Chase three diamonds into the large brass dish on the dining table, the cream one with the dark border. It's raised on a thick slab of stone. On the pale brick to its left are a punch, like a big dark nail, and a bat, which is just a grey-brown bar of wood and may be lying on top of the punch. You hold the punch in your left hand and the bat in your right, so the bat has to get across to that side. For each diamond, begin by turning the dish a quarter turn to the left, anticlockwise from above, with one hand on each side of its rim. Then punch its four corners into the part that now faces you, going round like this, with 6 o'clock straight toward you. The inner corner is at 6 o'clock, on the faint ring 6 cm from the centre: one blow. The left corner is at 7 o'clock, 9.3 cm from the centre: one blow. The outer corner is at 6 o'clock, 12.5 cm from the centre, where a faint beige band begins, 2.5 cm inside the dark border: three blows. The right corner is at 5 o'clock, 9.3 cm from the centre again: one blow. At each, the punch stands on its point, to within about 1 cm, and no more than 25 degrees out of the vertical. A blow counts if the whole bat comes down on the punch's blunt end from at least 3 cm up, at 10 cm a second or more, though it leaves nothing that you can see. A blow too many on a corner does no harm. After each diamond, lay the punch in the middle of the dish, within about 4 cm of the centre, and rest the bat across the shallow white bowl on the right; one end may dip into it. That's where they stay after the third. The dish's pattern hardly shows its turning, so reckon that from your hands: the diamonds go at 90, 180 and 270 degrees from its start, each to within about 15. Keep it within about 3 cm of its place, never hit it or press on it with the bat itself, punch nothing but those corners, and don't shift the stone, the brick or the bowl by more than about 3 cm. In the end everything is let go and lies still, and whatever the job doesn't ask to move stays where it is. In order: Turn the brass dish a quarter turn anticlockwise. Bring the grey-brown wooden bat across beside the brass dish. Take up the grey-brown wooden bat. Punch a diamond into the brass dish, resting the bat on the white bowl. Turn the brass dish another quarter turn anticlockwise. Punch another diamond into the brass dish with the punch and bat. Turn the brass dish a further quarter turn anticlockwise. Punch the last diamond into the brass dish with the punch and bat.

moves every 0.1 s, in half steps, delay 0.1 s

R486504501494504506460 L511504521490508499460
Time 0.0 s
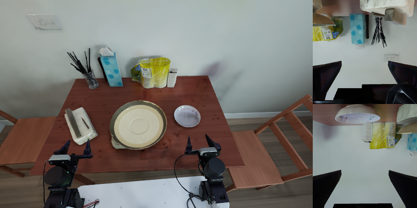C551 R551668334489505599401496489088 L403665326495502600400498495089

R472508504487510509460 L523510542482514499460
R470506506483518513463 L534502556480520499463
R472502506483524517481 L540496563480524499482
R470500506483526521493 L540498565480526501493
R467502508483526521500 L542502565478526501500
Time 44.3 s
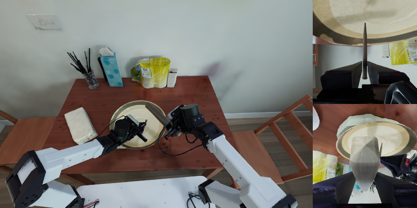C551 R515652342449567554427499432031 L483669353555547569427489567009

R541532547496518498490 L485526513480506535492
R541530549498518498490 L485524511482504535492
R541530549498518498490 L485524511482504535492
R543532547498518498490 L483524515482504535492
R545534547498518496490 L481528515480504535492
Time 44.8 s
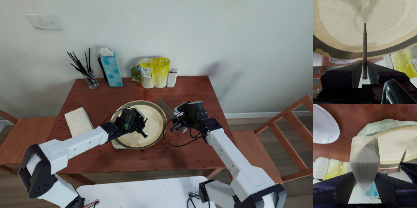C551 R524659352458570558418498443031 L482672356545567559433482572009

R545536547498518496490 L479528513480504535492
R543536545498518496490 L479530513482504535492
R543538545498518496490 L479530513482502537492
R545542543498518496490 L481532513482502537492
R545544541498518498490 L479532511480504535492
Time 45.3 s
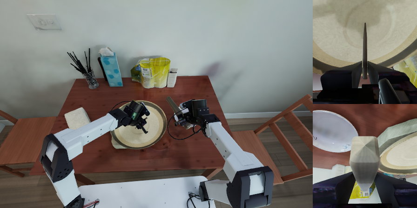C551 R536669364470573561410500457031 L479677362525585547442475577009

R544548537498518498490 L479534511480504535492
R542550535498516498490 L477536511480504537492
R540552533498514498490 L477538511480504537492
R538554531498514498490 L475538508480504537492
R536554528500512498490 L475536508480502535492
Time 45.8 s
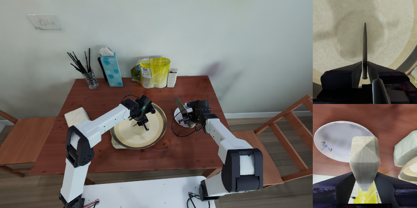C551 R545679371478575563406500467031 L477683366506593535451472583009

R532548524500512498490 L476532506482502533492
R525534518500508498490 L478526501486502525492
R519530513500506498490 L480522497489502519492
R515530511500506498490 L486520497491500515492
R513530509 L486520497491500515492
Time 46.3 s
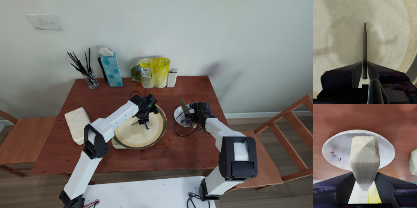C551 R551689376483575564404501473031 L475689369490596527458471586009

R512524507500504500490 L486518495491500513492
R510520505500504500490 L488516495491500511492
R506514502 L490510493493500508492
R502516500 L489512491496500506492
R502518500 L490514493498500506492
